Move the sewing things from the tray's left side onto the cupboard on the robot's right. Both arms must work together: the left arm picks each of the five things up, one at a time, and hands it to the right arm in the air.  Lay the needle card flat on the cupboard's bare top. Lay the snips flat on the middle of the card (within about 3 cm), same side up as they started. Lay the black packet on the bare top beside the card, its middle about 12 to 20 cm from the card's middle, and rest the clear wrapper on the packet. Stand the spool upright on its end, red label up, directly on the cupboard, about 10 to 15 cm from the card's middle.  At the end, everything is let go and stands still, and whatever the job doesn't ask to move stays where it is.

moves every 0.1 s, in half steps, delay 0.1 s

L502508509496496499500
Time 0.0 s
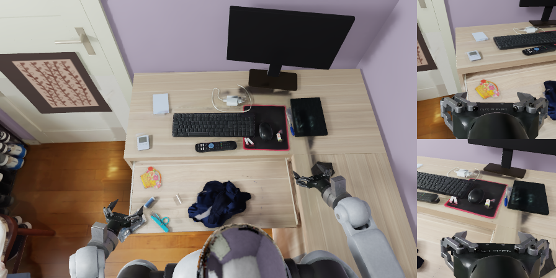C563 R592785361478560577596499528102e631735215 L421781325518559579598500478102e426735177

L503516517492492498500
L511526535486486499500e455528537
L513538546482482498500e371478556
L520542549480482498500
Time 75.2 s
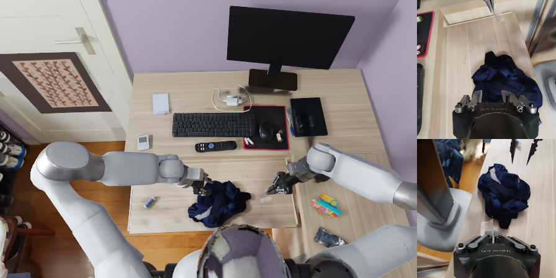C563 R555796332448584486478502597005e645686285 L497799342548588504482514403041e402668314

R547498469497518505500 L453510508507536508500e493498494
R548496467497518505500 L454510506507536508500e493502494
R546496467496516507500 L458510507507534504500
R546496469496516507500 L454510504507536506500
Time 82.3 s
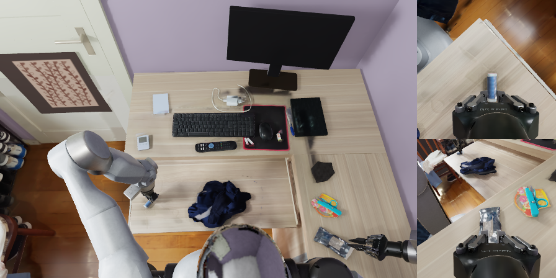C563 R626797288431568524553524581018e639696207 L430829336494599492424501565019e414667322

L500500498500498500494
L500500500500500500494
L500500500500500500494
L500500500500500500504
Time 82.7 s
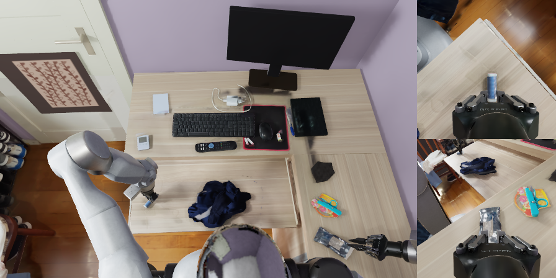C563 R626797288431568524553524581018e639696207 L430829336494599492423501564019e414666322

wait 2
R491498504500498500525 L500488500
R484498509500496498525 L500476500
R467496520503490497517 L506460501500496498500
R455492527505484497500 L511450498498492498500
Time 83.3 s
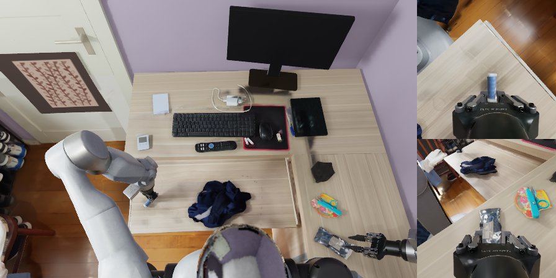C563 R624796289431569523552524582040e639695207 L430826336494600492423501564019e414664321

R450490532505482497500 L524460501495480495500
R450490532505484497500 L536474504493470494500
R448490532505484497500 L541482509493466494500e517492506
R448492532505484497500 L542484515493466492500e525490509
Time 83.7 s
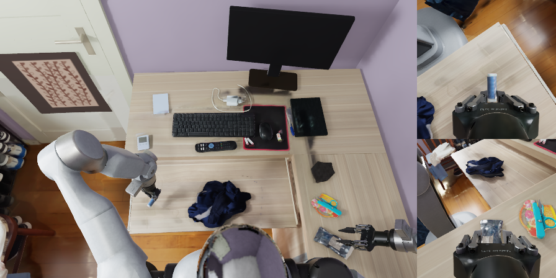C563 R614795295431570517542520588042e641695211 L438818336501599486412508546019e413660319

R448490534505482497500 L540486515493466492500
R448490532505482497500 L538486512493464494500
R448490532505484497500 L542484513491464494500
R449492530505484497500 L543486511491466494500
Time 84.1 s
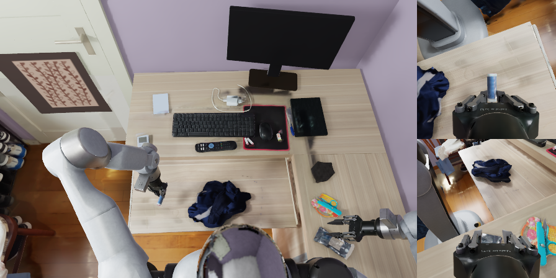C563 R605793301431572511533517593042e644695217 L447815337511597481403515520019e416659320

R448490532505482497500 L540488513493464494500e519494508
R450490532505482497500 L543488509493464492500e519494506
R451490530505484497500 L539486510493466494500
R451490530505484497500 L539486510493464494500
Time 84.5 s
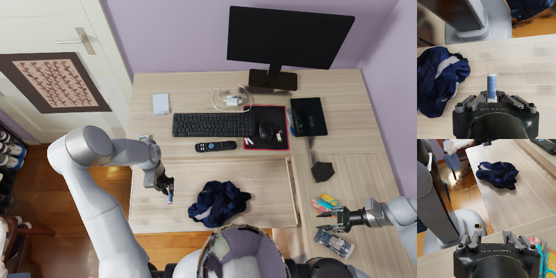C563 R595792307432573505523514596042e647695225 L457813338522595479402521492019e419658321

R449490530505484497500 L541486511493464494500
R449492530505484497500 L541486511493466494500
R449492530505482497500 L542484513493466494500
R451492528505482497500 L543484511493464492500e483504494
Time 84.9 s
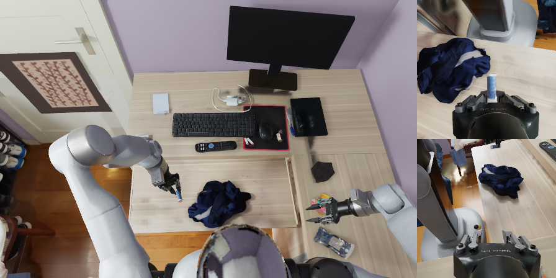C563 R586790314434575500512511599042e649695235 L466810340532593480409524465019e419658321

R451492528505484497500 L543486509493464492500e475508493
R449494528503484497500 L544488503491464492500
R449494528503482497500 L547492500489466494500
R449496528505482497500 L545494499489464494500
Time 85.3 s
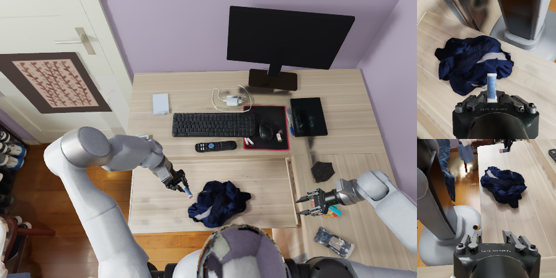C563 R576789320436577494502509600042e651694247 L476807342542590485424526440019e416659320

R451496528505484497500 L545494499491464494500e479514493
R451496526503484497500 L544494497491466492500e473516492
R451496528503484497500 L548494496491464492500
R452496533505484497500 L548494496491464492500
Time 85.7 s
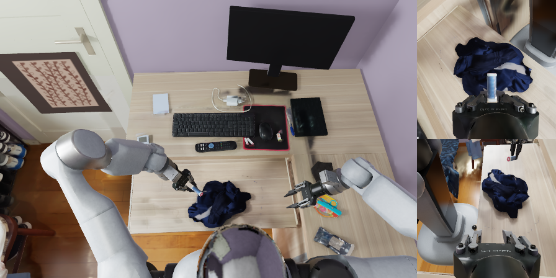C563 R567788325439578489491506599042e651692262 L485806343549587493445525420019e413661319

R454496533505484497500 L548494494491466492500
R456496534505484497500 L546494496491464492500
R456496534505486497500 L548494496490464492500e477524495
R454496533505486497500 L548494494490466492500e475528495
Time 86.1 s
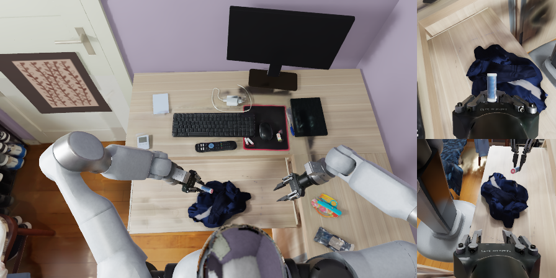C563 R559788331441580486481504598042e648690275 L493805343555584500466522408019e411663319

R454498531503484495500e472480576 L550492496491464492500
R454498531503484495500e467478577 L550492496491464492500
R456498534505484495500 L549494492490466492500
R456498532505486497500 L546494494489466494500
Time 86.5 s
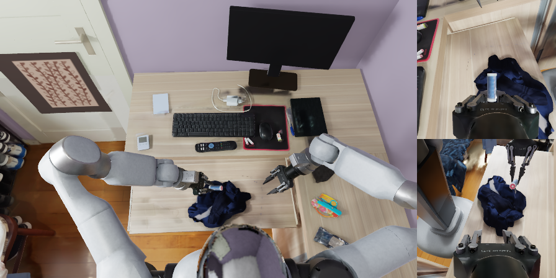C563 R548787338446582481470502595042e642687291 L504803344558580512497516401019e407670319

R454496533505486497500 L548494496491466494500e487538501
R454496533505484497500 L550492494491464492500e485546503
R456496532503484497500 L547494492491466492500
R464498527503488497500 L541494492493472492500
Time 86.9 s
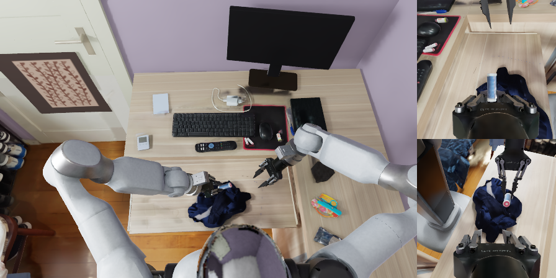C563 R540786343450584478461501592042e635685302 L512802344558579521522510403019e406676319

R471498520502490498500 L532496495495480495500
R477502513502492498500 L526498493495484497500
R479506510502492498500 L525496497495484497500
R482506508502492498500 L521498496495486497500e501526504
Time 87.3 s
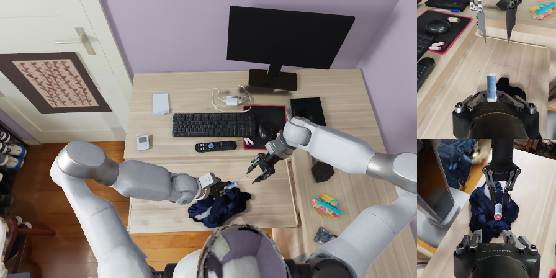C563 R535786347453585476455500589042e630685309 L518801344556578528538506407019e407681321

R486506507 L517498496497488497500e500524502
R489504506502496500500 L513498497497490497500
R493504503 L509498496
R494504501500496498500 L511498498500494498500
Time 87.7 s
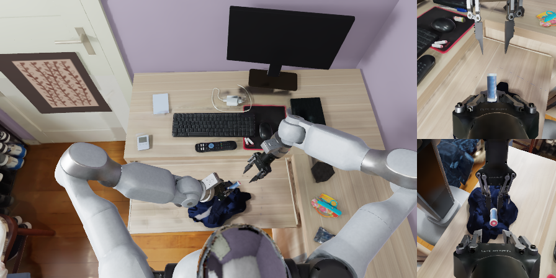C563 R532787348454585475452500588042e627685313 L521801344556578530545502411019e407685322

R494508499 L511500498498492498500
R492510498502496498500 L513500495496492499500
R496510499 L510498500498494500500
R497506497 L507498497
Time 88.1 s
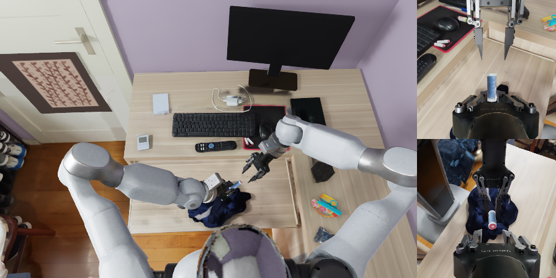C563 R531789348455586475450499587042e625685314 L523800344555577532550501413019e408686323

R498504498
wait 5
R495510495
R490518492
R484528486
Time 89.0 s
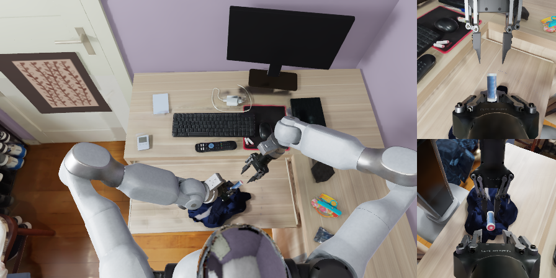C563 R530791348455586475450499587042e625686315 L524800344555577532550501413019e409687323

R480534488
R483532486
R486528489
R489520494e485494513
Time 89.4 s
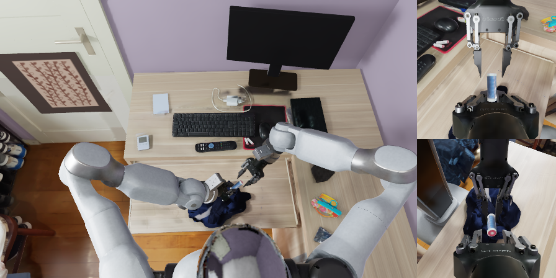C563 R526797346455586475450499587042e622688317 L524800344555577532550501413019e409687323

R493516494e485488511
R500506500500500500494
R502500502500500500494
R501498504500500500488
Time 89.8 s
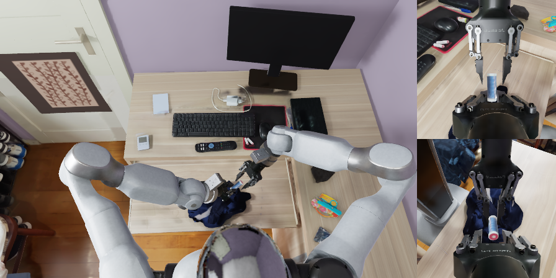C563 R525799344455586475450499586038e621688319 L524800344555577532550501413019e409687323

R501498504500500500488
R501500504500502500488
R502500502500502500488
R502500502500500500488
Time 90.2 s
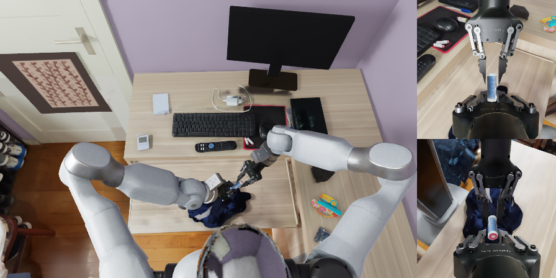C563 R525799345455586475450499586024e621688319 L524800344555577532550501413019e409687323

R502500502500500500488
R502500502500500500490
R500500500500500500494
R500500500500500500494
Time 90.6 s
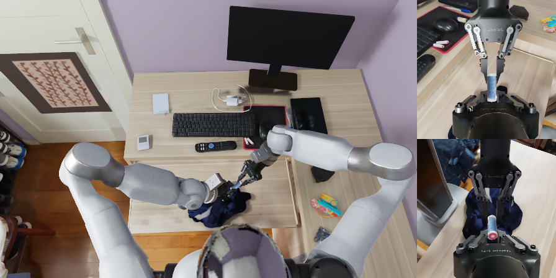C563 R525799345455586475450499586019e621688319 L524800344555577532550501413019e409687323

R500500500500500500494 L500500500500500500524
R500500500500500500504 L500500500500500500524
L500500500500500500518
L500500500500500500505
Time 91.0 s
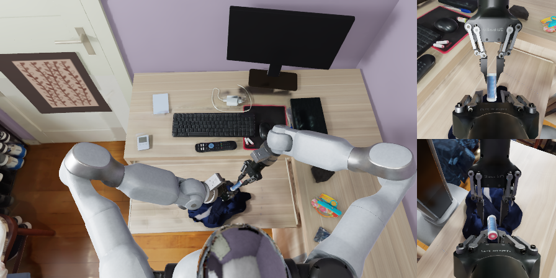C563 R525799345455586475450499586019e621688319 L524800344555577532550501413039e409687323

hold
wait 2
R509492504 L495494497
R518486510 L489486494
R538482514503500497500 L481474492
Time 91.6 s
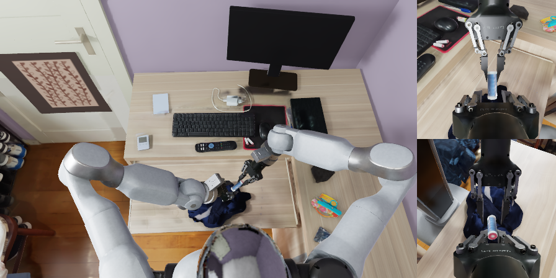C563 R527798345455586474449499586019e622687317 L522799343555577532550501414041e407686322

R552480513503500495500 L478466489
R563484501506500491500 L482474490
R569490492509500488500 L490484492
R566492486507500487500 L491490494
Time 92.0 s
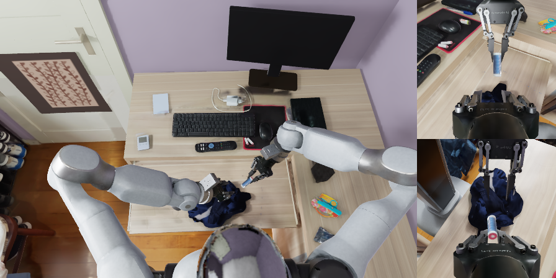C563 R540795347461590479450499586019e627683312 L519795341554577532550501414041e403682319

R565492485507500487500 L493492496
R568494486509498486500e526472463 L492494498
R566494486509498486500e524474464 L492494498e486504489
R564492487507500487500 L492492498e484504488
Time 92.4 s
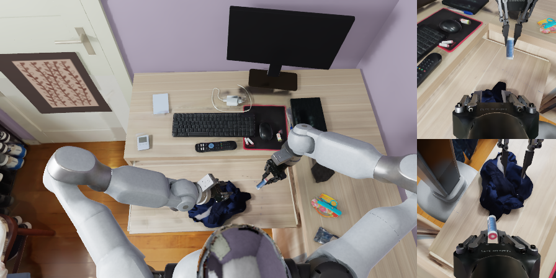C563 R552794345469594483449499586019e632679305 L517794341554577532550501414041e401682317

R565492485507500487500 L495492497
R568494488509500486500 L495494497
R565494485507498487500 L492494498
R565494485507498487500 L493494496
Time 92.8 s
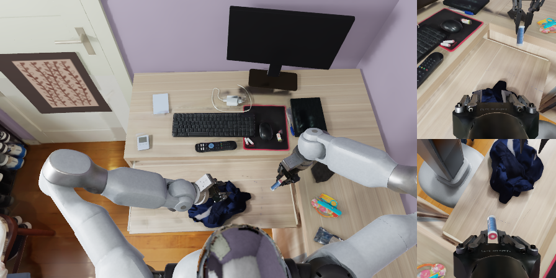C563 R569793343481598489449499586019e638676295 L515793340554577532550501414041e398682315

R566494488509500488500 L493492496
R565494485509500488500 L493492496
R565494485507500487500 L492494498
R565492485507500487500 L492494498
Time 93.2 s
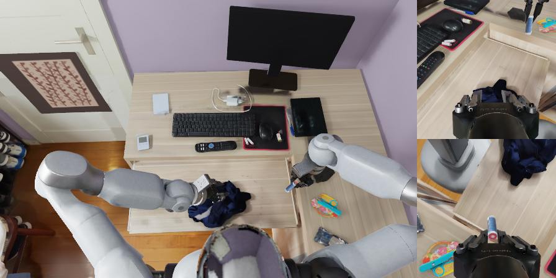C563 R581792341490599495448499586019e643676286 L514792340555577532550501414041e397681313

R566492488509500486500 L492494498
R564494487509500488500 L492492498
R562494487507498487500 L492492498
R564494487507498487500 L492494498
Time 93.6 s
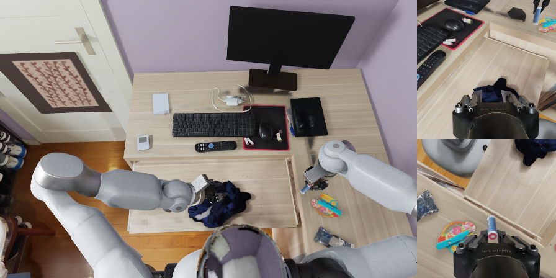C563 R598790339502600502448500585019e648680274 L512791339554577532550501414041e395680312

R562494487509500488500 L493494496
R563496485509500488500 L493494496
R560496486508500490500e511534437 L493492496
R560494486508500490500e510544435 L492494498
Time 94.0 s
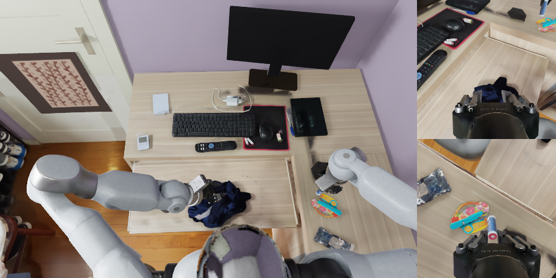C563 R612789337512599508447499585019e650687261 L510790339554577532550501414041e393680310

R564494489509500488500 L492494498
R559496490509500488500 L492494498
R559498490509500488500 L492492498
R557506490508498490500 L493492496e485504485
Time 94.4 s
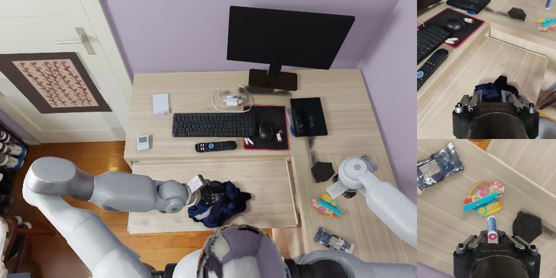C563 R627788335523596514447501585019e651698248 L508789338554577532550500414041e391679308

R557514490508500490500e491536447 L493494496e485506485
R558520488508500490500e491514455 L495494497
R553518489506500489500 L495494497
R537516490504502493500 L496494499
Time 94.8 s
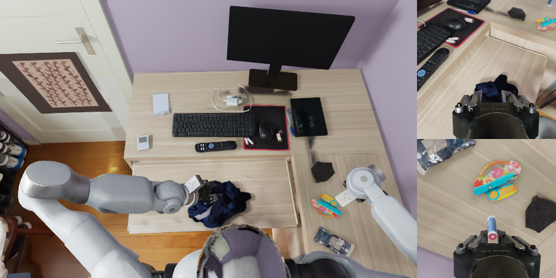C563 R638791333530593520446500584019e649705238 L507789338554577532550501414041e389680306

R528516494503500495500 L496496499
R526518495503500495500 L496496499
R524518493 L498496500
R518514494500500498500 L498496500
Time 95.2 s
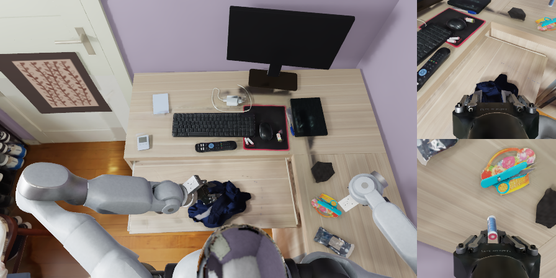C563 R645794332534591522446500584019e648707234 L506788337554577532550501414041e388679304

R515512495e502484498 L498496500
R509508498e503480503
R511506498
R508508502 L500496500
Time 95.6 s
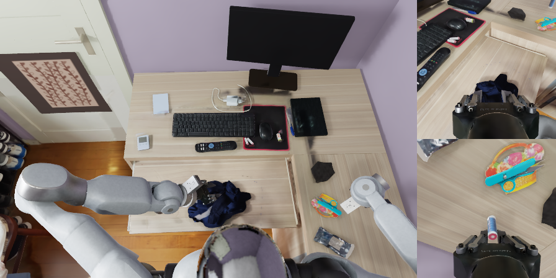C563 R647796331535591522446500584019e648705233 L505788337555577532550500414041e388679304

R508510500
R507510497500500498500 L498498500
R507510497
R502508498
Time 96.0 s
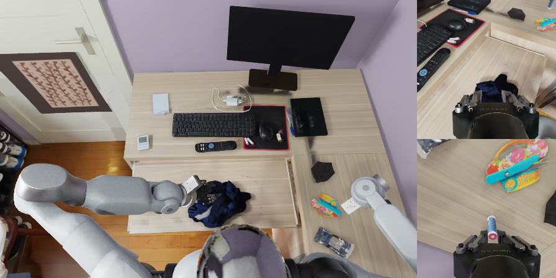C563 R648798332535591523446500584019e648705233 L505788337555577532550501414041e388679304

R502504498
hold
hold
R500504500
R500506500
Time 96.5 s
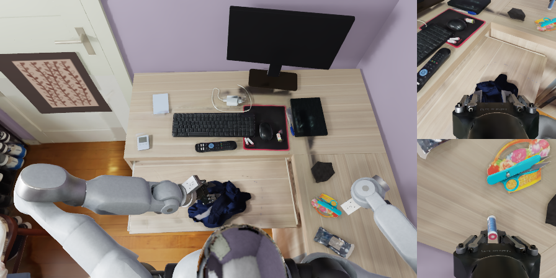C563 R648798332535591523446500584019e649705234 L505788337555577532550501413041e388679303

R500508500
R500510500
R500510500
R500510500
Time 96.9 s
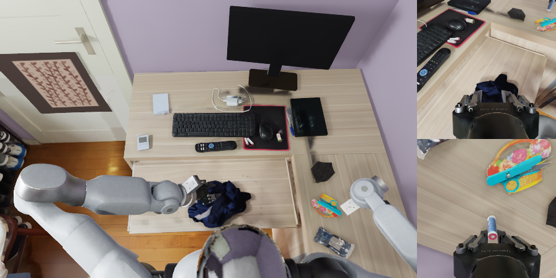C563 R648800331535591522446500584019e649704234 L505788337555577532550501413041e388679303

R502510500
R502510498
R500510500
R500510500e504486511
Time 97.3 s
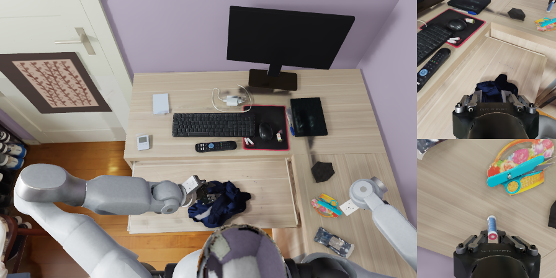C563 R648802332536591522446500584019e649703235 L505788337555577532550501413041e388679303

R500510500
R500500500
R500500500
hold
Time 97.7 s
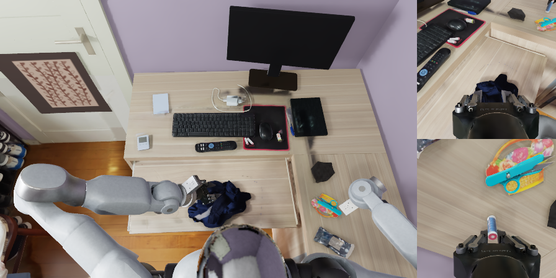C563 R648802332536591523446500584019e650702237 L505788337555577532550501413041e388679303

R500498500
hold
R500500500502500498528
R500500500502500498528
